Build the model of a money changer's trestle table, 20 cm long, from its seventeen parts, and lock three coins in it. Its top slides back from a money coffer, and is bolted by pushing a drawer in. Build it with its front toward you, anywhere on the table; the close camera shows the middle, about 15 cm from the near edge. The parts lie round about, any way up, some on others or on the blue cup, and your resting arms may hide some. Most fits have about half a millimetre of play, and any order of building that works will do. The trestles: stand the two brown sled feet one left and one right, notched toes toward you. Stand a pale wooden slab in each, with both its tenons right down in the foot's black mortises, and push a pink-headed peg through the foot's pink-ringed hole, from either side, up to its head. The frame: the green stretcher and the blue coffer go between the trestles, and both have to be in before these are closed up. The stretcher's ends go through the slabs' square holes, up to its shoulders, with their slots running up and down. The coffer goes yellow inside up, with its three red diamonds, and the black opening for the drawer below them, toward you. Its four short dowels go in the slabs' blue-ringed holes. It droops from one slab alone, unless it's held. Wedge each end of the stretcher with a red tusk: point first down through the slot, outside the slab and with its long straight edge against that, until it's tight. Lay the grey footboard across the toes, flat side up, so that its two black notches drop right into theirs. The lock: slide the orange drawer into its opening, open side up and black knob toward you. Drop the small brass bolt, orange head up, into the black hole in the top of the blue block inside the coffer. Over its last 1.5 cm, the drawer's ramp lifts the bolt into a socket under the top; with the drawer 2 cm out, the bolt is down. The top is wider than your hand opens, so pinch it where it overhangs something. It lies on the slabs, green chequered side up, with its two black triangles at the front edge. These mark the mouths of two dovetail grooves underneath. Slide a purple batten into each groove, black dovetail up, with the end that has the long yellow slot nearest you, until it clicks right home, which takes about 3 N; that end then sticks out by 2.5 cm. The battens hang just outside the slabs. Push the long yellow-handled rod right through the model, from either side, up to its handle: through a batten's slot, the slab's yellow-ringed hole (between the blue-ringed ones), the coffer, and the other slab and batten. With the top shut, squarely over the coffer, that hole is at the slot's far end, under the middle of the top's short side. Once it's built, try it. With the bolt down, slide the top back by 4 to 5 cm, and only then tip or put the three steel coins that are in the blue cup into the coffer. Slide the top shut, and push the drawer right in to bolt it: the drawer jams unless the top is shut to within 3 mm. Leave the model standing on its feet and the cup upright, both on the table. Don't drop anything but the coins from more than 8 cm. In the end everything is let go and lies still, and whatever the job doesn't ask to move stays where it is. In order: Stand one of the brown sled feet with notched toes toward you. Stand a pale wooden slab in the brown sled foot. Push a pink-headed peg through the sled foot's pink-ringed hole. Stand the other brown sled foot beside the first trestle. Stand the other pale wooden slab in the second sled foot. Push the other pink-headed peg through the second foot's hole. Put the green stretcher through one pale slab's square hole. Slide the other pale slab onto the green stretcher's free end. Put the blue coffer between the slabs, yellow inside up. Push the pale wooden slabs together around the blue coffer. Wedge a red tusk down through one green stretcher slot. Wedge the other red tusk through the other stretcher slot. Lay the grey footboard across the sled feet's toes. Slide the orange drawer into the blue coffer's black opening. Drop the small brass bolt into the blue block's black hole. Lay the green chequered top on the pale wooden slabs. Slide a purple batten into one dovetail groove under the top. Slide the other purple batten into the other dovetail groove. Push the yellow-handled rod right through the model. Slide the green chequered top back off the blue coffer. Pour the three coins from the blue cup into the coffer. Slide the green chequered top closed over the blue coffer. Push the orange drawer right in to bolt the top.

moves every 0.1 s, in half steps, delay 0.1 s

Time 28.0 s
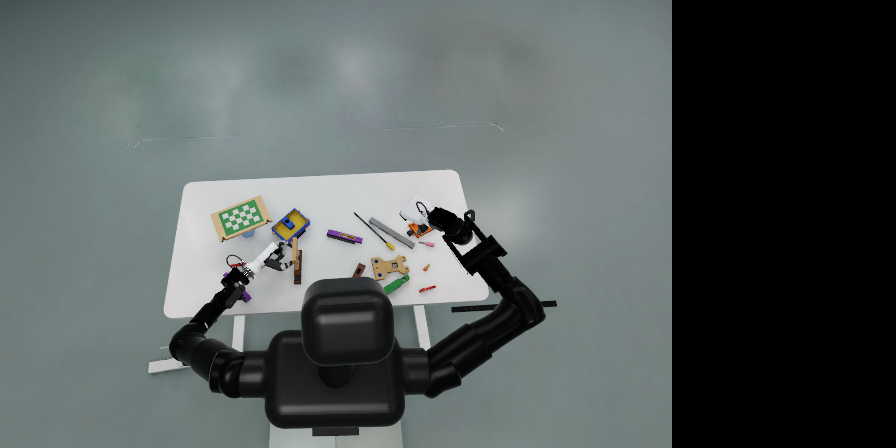C562 R569763389487599489443501582053e615709307 L469802380600500501499499600043e404760297

L500510498
L500508498
hold
hold
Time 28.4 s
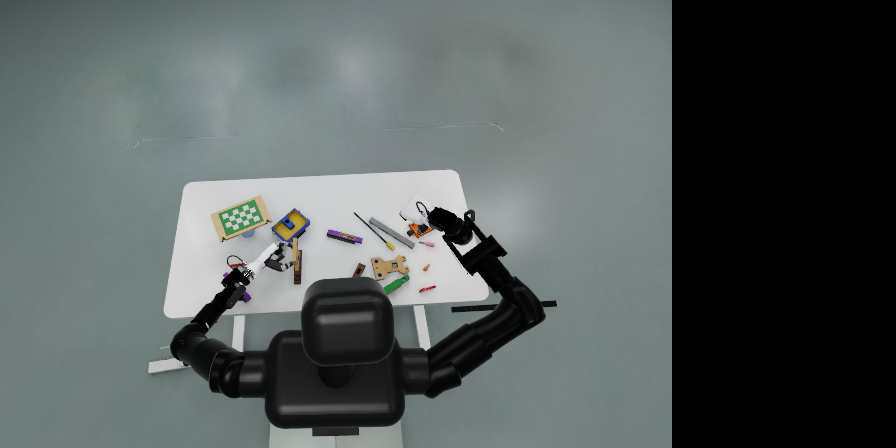C562 R569763389487599489443501582053e615709307 L469803380600500501499499600043e405760297

hold
L498506500
L500510500
L500512500
L500510500
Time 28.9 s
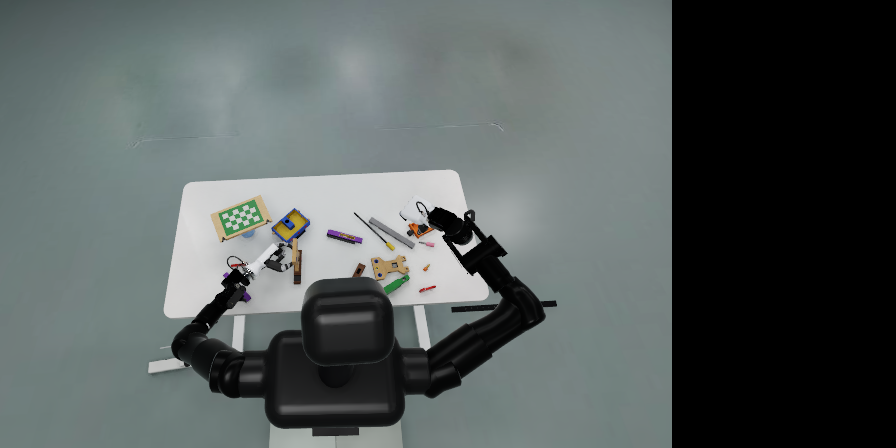C562 R569763389487599489443501582053e615709307 L469804380600500501499499600043e405761297

L500510500
L500508500
L502504500
Le504508494
